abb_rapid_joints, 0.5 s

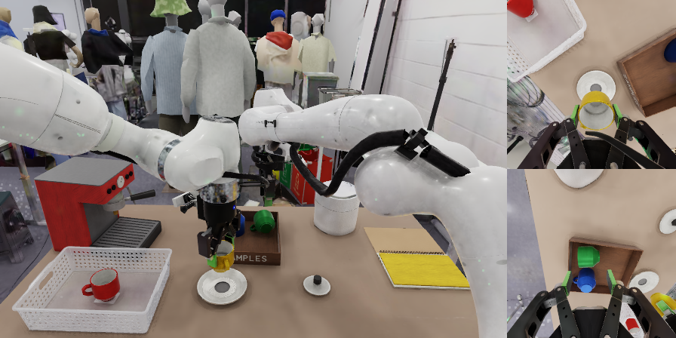R joints 26 39 4 -64 -2 103 112, 657 -67 127, -1 0 -100, -99 -14 1, 71. L joints -64 0 22 -124 2 124 -104, 397 50 111, 0 0 -100, 88 -48 0, 67. Camera -240 -25 624, 92 0 -40, 1 -100 1
T_ROB_R: MoveAbsJ [25.6,39.1,4.4,-63.8,-2.3,102.9,112.0], vmax, fine, tool0;
T_ROB_R: g_MoveTo 71.2;
T_ROB_L: MoveAbsJ [-64.3,0.0,22.3,-123.5,1.5,124.0,-103.6], vmax, fine, tool0;
T_ROB_L: g_MoveTo 66.8;

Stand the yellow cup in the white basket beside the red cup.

T_ROB_R: MoveAbsJ [25.4,38.4,4.5,-66.7,-2.1,105.8,111.5], vmax, fine, tool0;
T_ROB_R: g_MoveTo 71.1;
T_ROB_L: MoveAbsJ [-62.0,-8.9,22.6,-126.1,5.3,118.2,-102.8], vmax, fine, tool0;
T_ROB_L: g_MoveTo 26.4;
